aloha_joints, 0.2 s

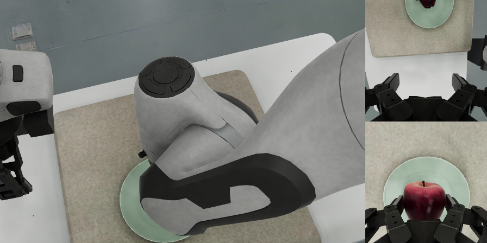R joints 19 1 20 -149 0 150 64, 336 32 121, -1 0 -100, -94 -35 1, 64. L joints -1 -41 -1 -153 -1 113 45, 334 242 324, 2 -1 -100, -100 2 -2, 85. Camera 47 78 839, 50 -11 -86, -22 -97 0
[-0.011, -0.722, -0.010, -2.674, -0.013, 1.975, 0.792, 1.00, 0.334, 0.014, 0.357, -2.601, 0.007, 2.610, 1.120, 0.75]

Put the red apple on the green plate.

[-0.011, -0.722, -0.010, -2.674, -0.013, 1.975, 0.792, 1.00, 0.355, 0.045, 0.370, -2.605, -0.031, 2.649, 1.211, 0.28]
